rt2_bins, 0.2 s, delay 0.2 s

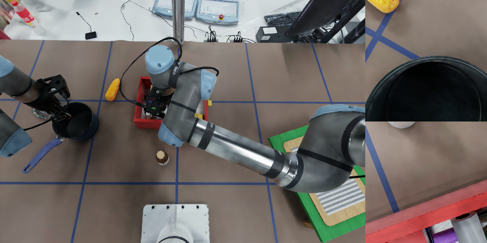R 502 32 121, 0 -1 -100, 39 92 -1, 28. L 468 450 138, 0 0 -100, -87 -49 0, 20. Camera 188 -20 788, 36 -1 -93, 0 -100 1

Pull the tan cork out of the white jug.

0 99 125 141 129 128 122 173 128 128 128 128 128 128 254
